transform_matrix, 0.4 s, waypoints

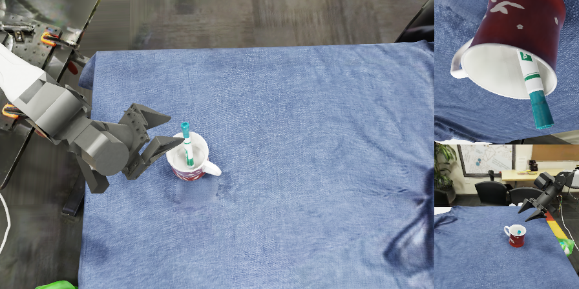R 570 -94 197, 55 33 -76, -72 65 -24, 57. Camera 732 -307 905, -9 28 -95, 95 30 0
matrix: -0.415 -0.721 0.554 0.570 -0.684 0.649 0.333 -0.094 -0.600 -0.241 -0.763 0.197; gripper: 0.057

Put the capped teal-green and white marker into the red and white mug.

matrix: -0.419 -0.731 0.539 0.565 -0.683 0.645 0.343 -0.089 -0.598 -0.225 -0.769 0.202
